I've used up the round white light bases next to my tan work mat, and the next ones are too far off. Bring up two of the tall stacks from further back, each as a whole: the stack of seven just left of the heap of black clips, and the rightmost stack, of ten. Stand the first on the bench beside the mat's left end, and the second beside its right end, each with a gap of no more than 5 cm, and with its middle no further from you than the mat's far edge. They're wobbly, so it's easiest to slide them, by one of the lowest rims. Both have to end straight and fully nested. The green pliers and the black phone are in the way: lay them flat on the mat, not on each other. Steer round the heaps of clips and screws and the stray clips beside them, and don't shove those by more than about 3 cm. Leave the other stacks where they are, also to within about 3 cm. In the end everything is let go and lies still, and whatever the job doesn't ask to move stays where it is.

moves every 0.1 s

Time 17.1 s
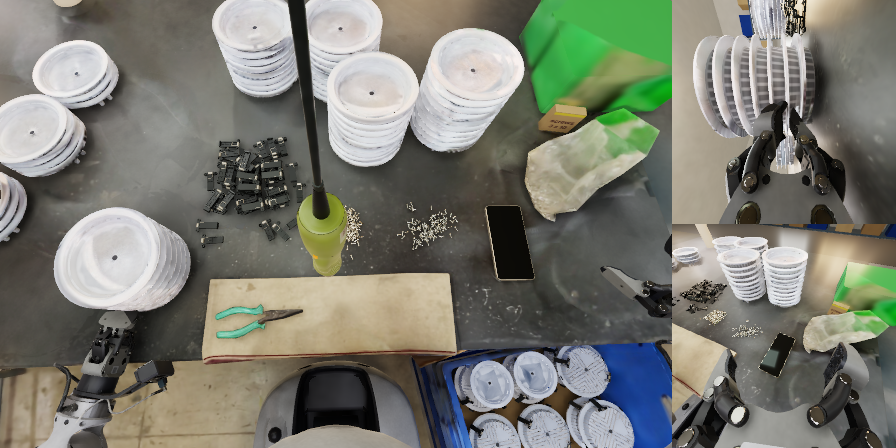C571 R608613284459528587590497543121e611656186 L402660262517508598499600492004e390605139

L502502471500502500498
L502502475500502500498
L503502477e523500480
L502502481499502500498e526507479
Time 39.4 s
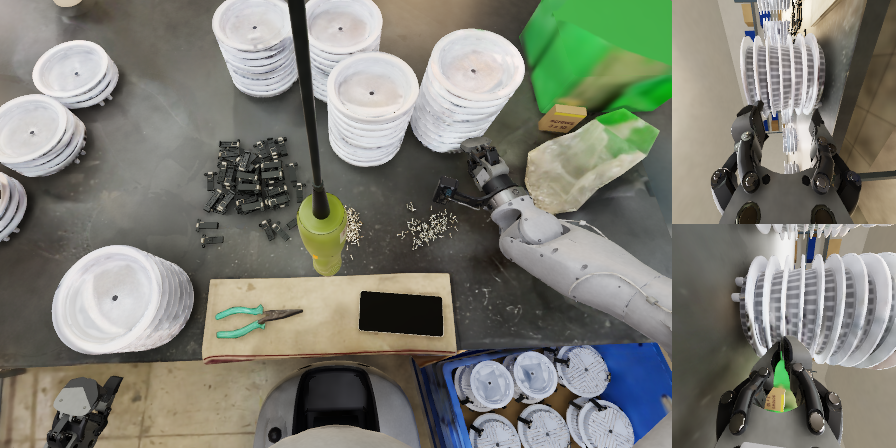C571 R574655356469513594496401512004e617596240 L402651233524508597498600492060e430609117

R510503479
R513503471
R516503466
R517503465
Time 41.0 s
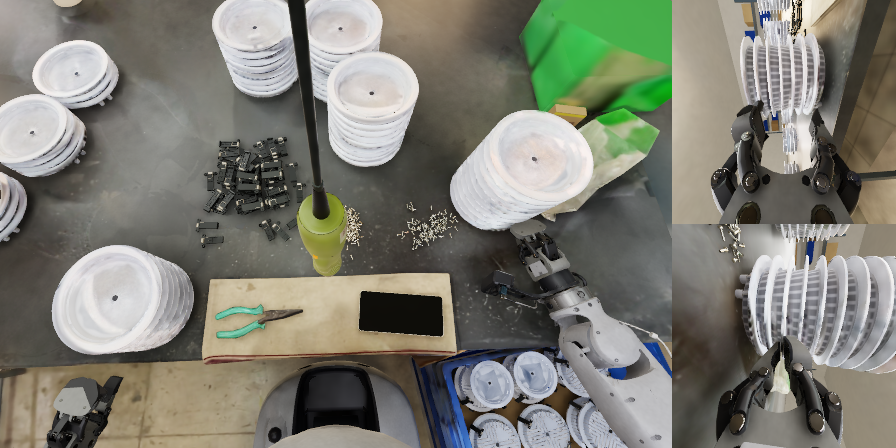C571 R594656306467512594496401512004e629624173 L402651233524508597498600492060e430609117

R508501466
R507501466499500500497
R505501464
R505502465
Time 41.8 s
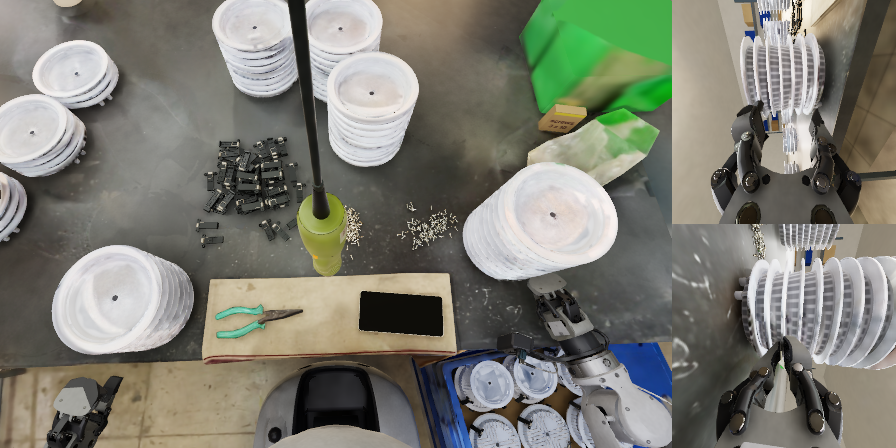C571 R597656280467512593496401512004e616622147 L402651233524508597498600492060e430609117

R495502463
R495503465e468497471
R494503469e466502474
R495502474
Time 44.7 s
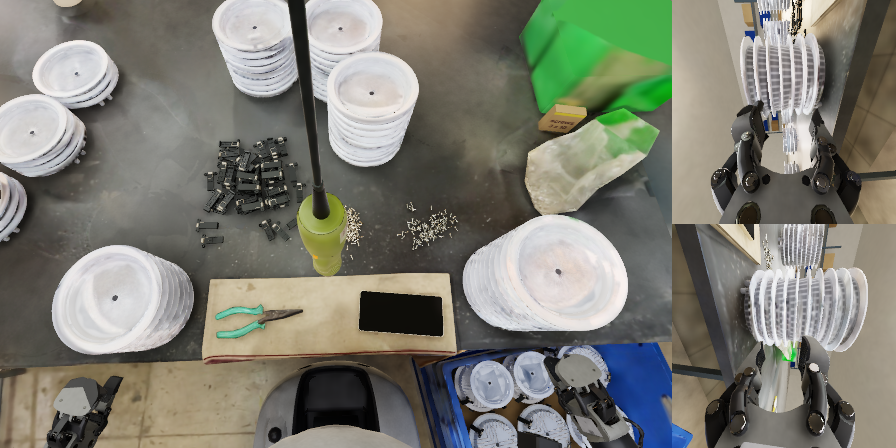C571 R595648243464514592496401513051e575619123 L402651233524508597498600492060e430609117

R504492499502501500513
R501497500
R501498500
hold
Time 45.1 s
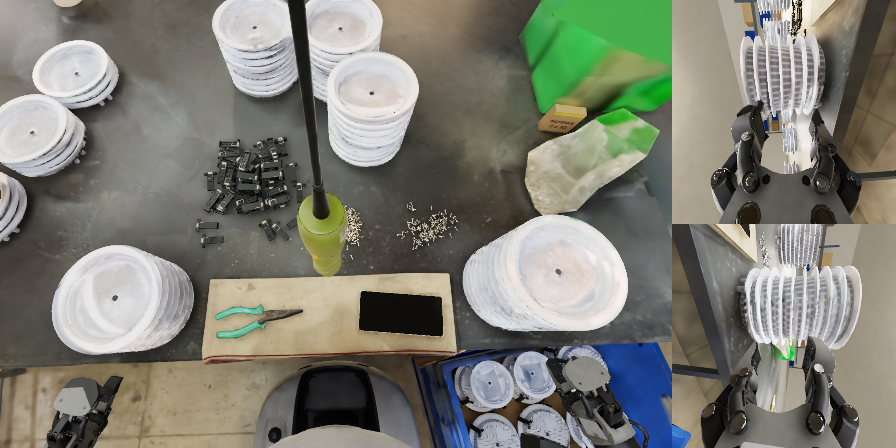C571 R596647243464513592496401513059e573620123 L402651233524508597498600492060e430609117

hold
hold
hold
hold
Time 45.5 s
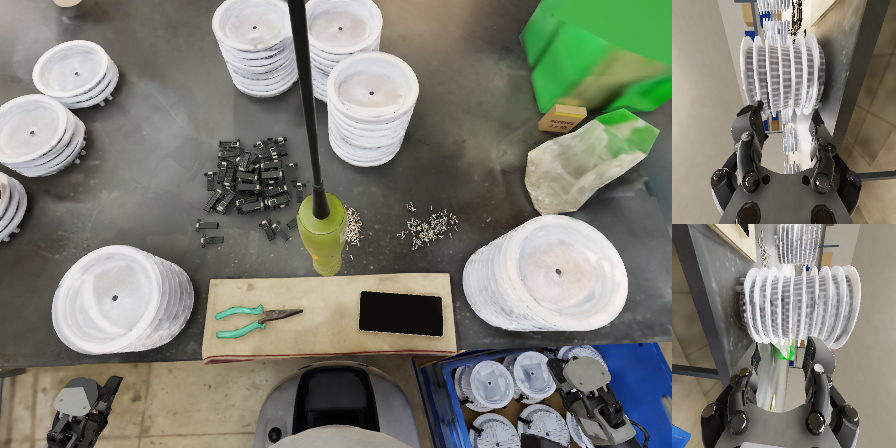C571 R596647243464513592496401512059e573620123 L402651233524508597498600492060e430609117

hold
hold
hold
hold
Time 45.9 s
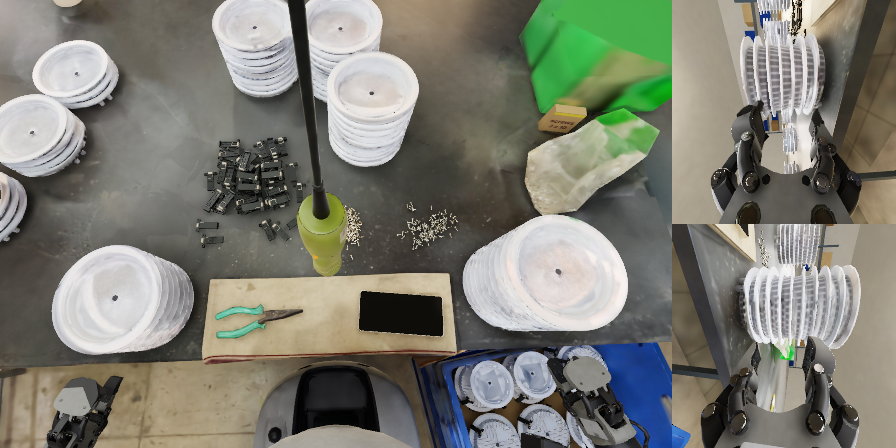C571 R596647243464513592496401512059e573620123 L402651233524508597498600492060e430609117

hold
hold
hold
hold
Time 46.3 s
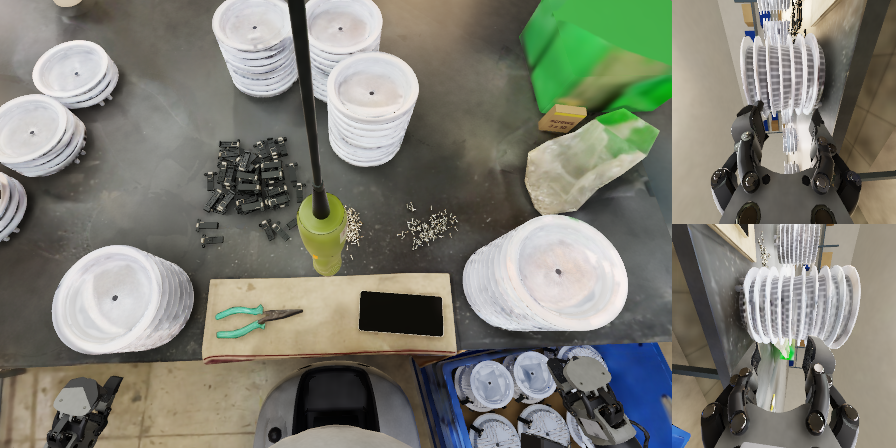C571 R596647243464513592496401512059e573620123 L402651233524508597498600492060e430609117

done
